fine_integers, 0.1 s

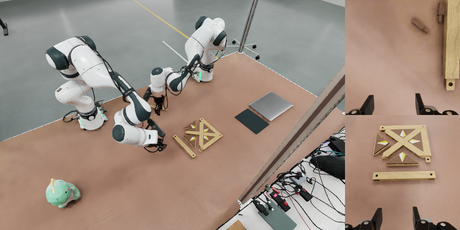R 523 -236 189, -7 61 -79, 99 10 0, 46. L 225 -87 99, 0 0 -100, -69 72 1, 60. Camera 1061 -512 1104, -56 36 -75, 53 85 1
52331,-23615,18913,-17285,-19169,-5959,4642,22523,-8732,9864,11687,-29124,-63,5963

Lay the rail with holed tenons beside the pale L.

52135,-23730,18985,-17292,-19170,-5957,4628,21646,-8075,9643,15424,-27331,-49,6021
